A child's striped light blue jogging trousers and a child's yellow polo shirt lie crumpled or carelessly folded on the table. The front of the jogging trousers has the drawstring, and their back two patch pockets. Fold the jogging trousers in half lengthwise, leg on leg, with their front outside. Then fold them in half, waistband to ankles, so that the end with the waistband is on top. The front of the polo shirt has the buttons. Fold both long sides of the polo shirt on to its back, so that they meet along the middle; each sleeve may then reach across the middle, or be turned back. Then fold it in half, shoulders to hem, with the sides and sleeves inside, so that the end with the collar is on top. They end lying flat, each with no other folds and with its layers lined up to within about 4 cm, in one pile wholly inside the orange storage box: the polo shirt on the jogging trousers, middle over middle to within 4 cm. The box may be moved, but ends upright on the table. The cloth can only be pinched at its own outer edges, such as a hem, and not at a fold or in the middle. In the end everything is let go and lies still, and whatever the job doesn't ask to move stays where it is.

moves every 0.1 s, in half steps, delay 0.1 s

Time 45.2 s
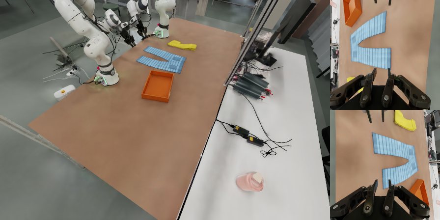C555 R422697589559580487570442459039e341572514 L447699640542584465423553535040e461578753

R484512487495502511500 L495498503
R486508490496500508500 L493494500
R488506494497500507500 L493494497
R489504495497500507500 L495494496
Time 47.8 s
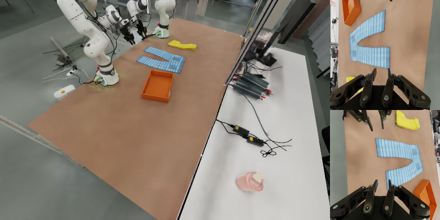C555 R421691598553584492572450452039e350568512 L446699641542584465423553535040e462578753

R520334652560536551500e660448457
R551328644563542563500e693454459
R593336628562548572500e719466468
R641360605557554575500e737486480
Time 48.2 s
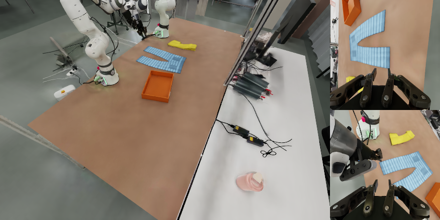C555 R429661621543590512566478428039e363563507 L446699641542584465423553535040e462578753

R685404581552560578500e749512498
R721460559544564577500e752540515
R748518535537566574500e746568532
R762576513528568568500e733594548
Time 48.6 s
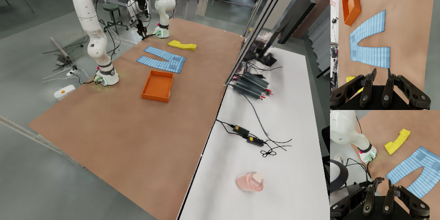C555 R461639629524593528540517410039e391562505 L447699641542584466423553534040e462578753

R678588515516546552500e670582545
R675622503510546546500e654598557
R672648488502548542500e636610566
R691672460496554537500e627628575
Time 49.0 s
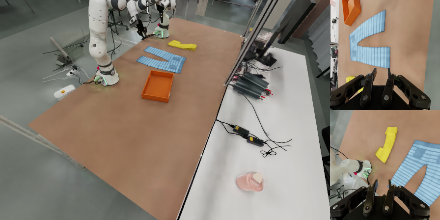C555 R497649625513594532507531405039e416572509 L447699641542584466423553534040e462578753

R640644471495538528500e597604562
R634662465492536523500e589618565
R621670460486536519500e579624569
R622676447482538513500e570632573
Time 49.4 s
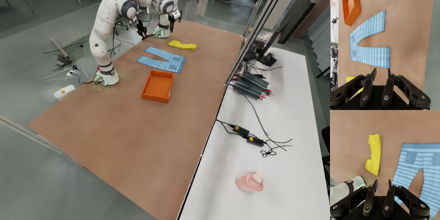C555 R524667614510596526481527406039e430585516 L447699641542584466423553534040e462578753

R613674446480534509500e560636573
R591662456479528505500e550634568
R567638470481520504500e537620560
R543612485485514503500e527602549
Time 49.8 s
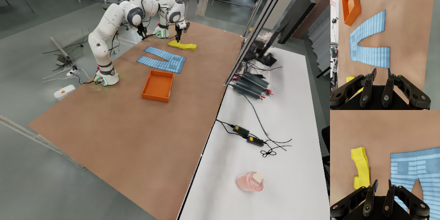C555 R542686602513598513463517409039e438599523 L447699641542584466423553534040e462578753

R522584500490508502500e516578537
R505562507495502503500e509554528
R494548512496500505500
R487542509497500507500
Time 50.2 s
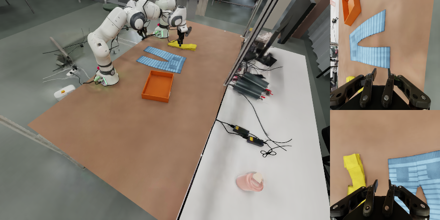C555 R548693600515599508458513410039e440608527 L447699641542584466423553534040e462578753

R485542510498498508500
R485546510500498507500
R484550509500498507500
R488546508
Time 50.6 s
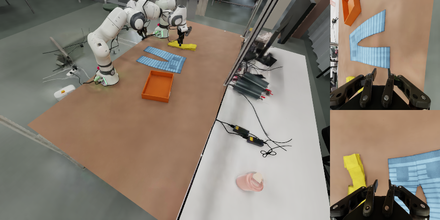C555 R547694600514599507457513410039e440609527 L447699641542584466423553534040e462578753

R493532507
R499514506
R504498502
R504490499
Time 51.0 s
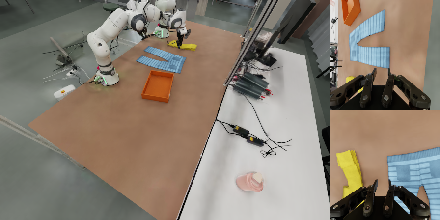C555 R546700601512599507458511410039e441612529 L446699641542584466422553535040e462578753

R502490496
R498494497
R495498496
R495498496
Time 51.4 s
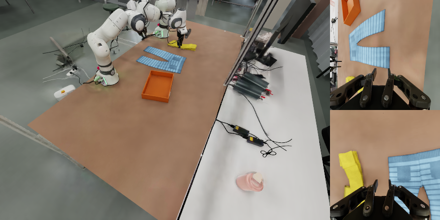C555 R547699601512599507459512410039e441612529 L446699641542584466422553535040e462578753

R495498496
R495498496
R495498496
R495498496
R495498496
R494500499 L499496498e502498499
R494500499 L497488495498494504500e508494497
L493478490494488512500e517486496
L490462485490480521500e531476493
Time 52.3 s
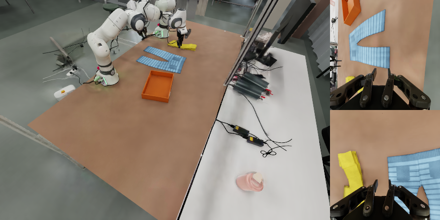C555 R546699601512599507459511410039e440611529 L447699640542584466422552533040e462577753

L486450483489474530500e548466489
L485444486491466536500e562456484
L489446488491460540500e573450476
L496450488492454545500e579446467
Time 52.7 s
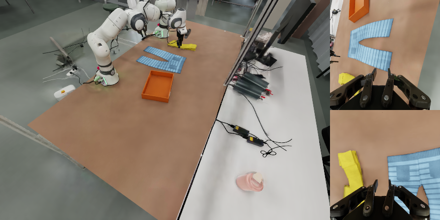C555 R546699601512599507459512410039e440611528 L445691636534588466411542518040e467574752

L504456488493448546500e586444460
L509464489496444547500e590444450
L515476490500438546500e590448440
L520488491505436543500e588452434
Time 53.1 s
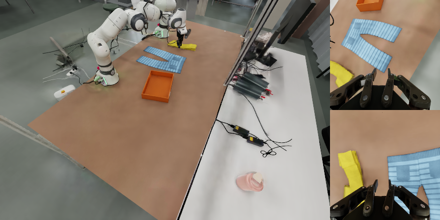C555 R546699601512599507459512410039e440611528 L446684633521593470402518490040e478567747

L526500492509434540500e584456427
L531512493511432536500e579462424
L535524495513430532500e573468423
L538532498515432529500e564474424
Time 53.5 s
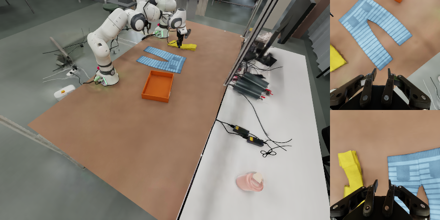C555 R546699601512599507459512410039e440611528 L452684632509597479410499455040e490561738

L538538503516434523500e555480425
L539540504514438517500e549486430
L538540505515442511500e540490435
L536538507513448508500e532494444
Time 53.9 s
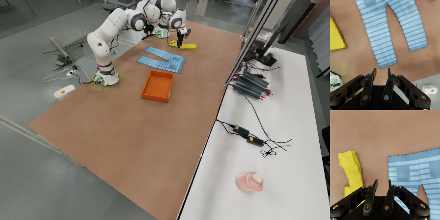C555 R546699601512599507459512410039e440611528 L460691633502600491433494426040e498558727

L531534506512454506500e525496451
L527528503509462503500e520498462
L518518502506472501500e515498473
L510508498502482499500e510500483
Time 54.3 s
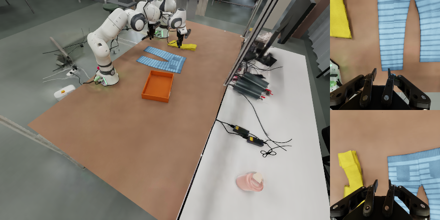C555 R546699601512599507459512410039e440611528 L466698635499600499453499412040e502557720

L501498494499492498500e507500495
L495492493
L493488493
L493488493
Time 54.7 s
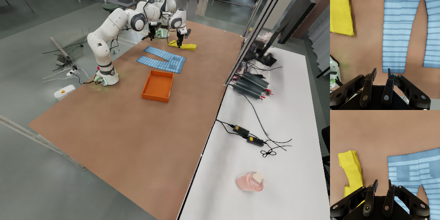C555 R546699601512599507459512410039e440611528 L467700636498600501459500409040e502557717

L493488493
L494488492
L497488492
L498488494
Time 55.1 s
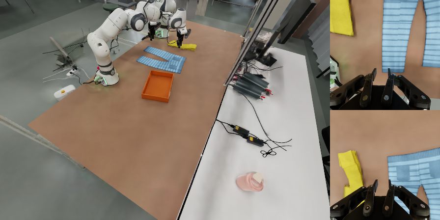C555 R546699601512599507459512410039e440611528 L466699635499600500458500409040e502557717

L499490496
L502492499
L502494503
L502496503
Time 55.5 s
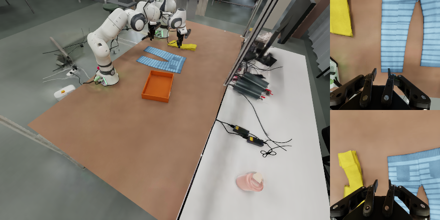C555 R546699601512599507459512410039e440611528 L466699634499600499458499409040e502557717

L502496506
L502496506
L502496506
L502496506
L502498503
hold
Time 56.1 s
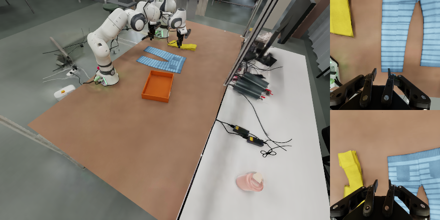C555 R546699601512599507459512410039e440611528 L466698634499600499458499409040e503557718

hold
L501504502
L501504502
hold
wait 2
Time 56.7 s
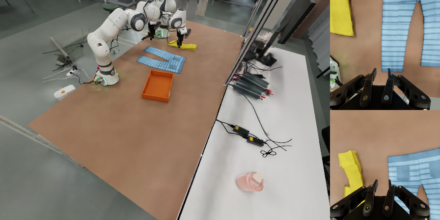C555 R546699601512599507459512410039e440611528 L466698635499600500458499409040e503557718

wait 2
R496522498497500502500 L498522501
R489542495495498506500 L498544504
R476576490491498511500 L494584509
R469604487487496514500 L492618513500502500500
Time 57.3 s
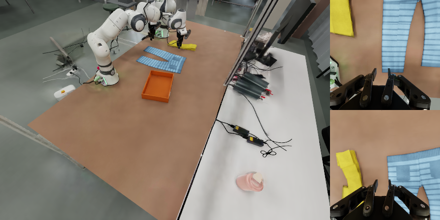C555 R545702600510599507459510410039e441613529 L467700636499600499458498409040e502557717

R473596489489498512500 L490620510
R478580493491498508500 L487610506
R488556496493498505500 L487588499
R492538498495498503500 L487572495
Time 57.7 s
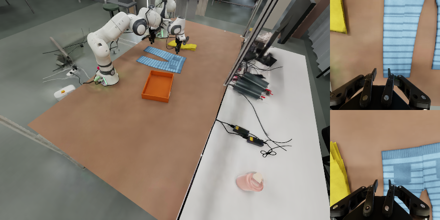C555 R542717599505600502459504409039e442620530 L467713638499600498457498410040e498558706

R497528499 L486560490
R497528499 L486554487
R497520499 L486542487
R497510499 L486534487
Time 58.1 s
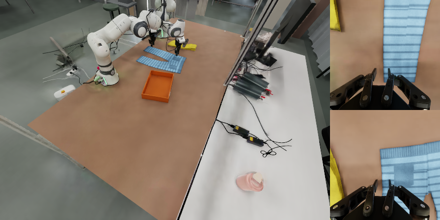C555 R541722598504600501460503409039e443623531 L467720639499600498457498410040e494560698

L488526489
L486520490
R497498499497500499460 L486518490502500499460
R497500499498500501460 L487518492502500499460
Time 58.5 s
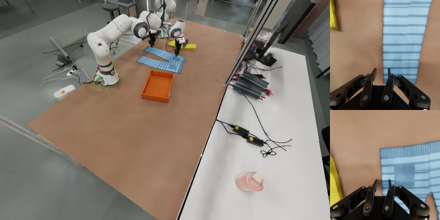C555 R541723599504600501460503408039e443625531 L467721638500600499457499410040e493560696

R497500499498500501461 L490516492502500499461
R497500499498500501477 L494514495502500499478
R496504498498500501488 L498510497500500500489
R499502498500500500488 L499504498500500500489
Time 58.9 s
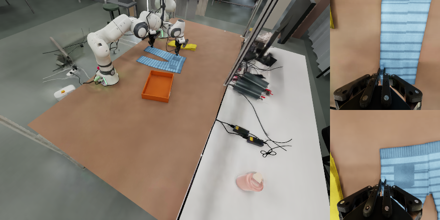C555 R541723599503600501460502408012e443625531 L466723637500600499457499410012e491561693

R500500500500500500488 L499504498500500500489
hold
hold
hold
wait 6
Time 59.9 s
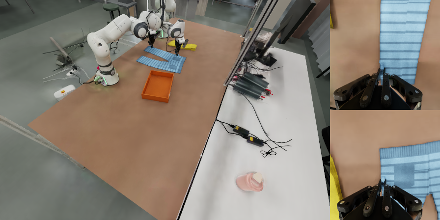C555 R541723599503600501460502408012e443624531 L465723637500600499457499410012e491561693

L501504502
L501504502
L501504502
L501504502
L501504502
L501504502
L501504502
L501504502
R499478496504500499490 L502482499503500501490
R498456494508500502490 L499462496506500501490
R495422486516500501490 L495430486510498500490
R488392479524500503490 L492400479514498500490
R476376468529498504490 L490376468516498501490
R464370455531498503490 L488364462515498504490
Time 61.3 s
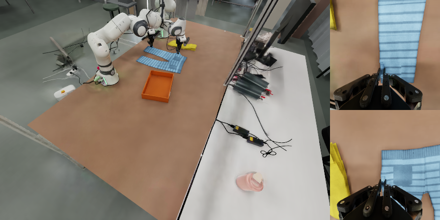C555 R544715598505600506460508409012e443618528 L464718634502600505458505410012e492561695

R450376442531496503490 L485364454513498505490
R439384433532496500490 L484374448515498504490
R433398425532496500490 L479388439515498504490
R429408415530496498490 L477398431518498505490
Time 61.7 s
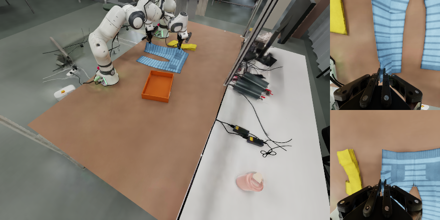C555 R544697591506598521462522410012e440600518 L461702625502599511460511409011e495559699

R429422408529494497490 L470414421518496505490
R428432404528496495490 L467430411519496504490
R429444401528496495490 L462450403521496502490
R429454398527496493490 L460462396520496501490
